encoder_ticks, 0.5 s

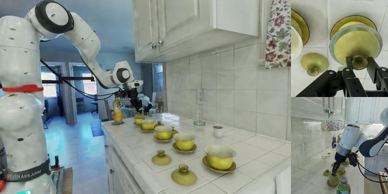R joints 2 3 22 -129 -15 149 34, 553 237 101, 32 1 -95, -4 100 0, 28. Camera 149 -623 280, 47 88 -9, 88 -47 -5
2073,2079,2303,577,1880,3741,2432,28

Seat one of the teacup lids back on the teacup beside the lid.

2074,2098,2300,580,1862,3753,2443,0
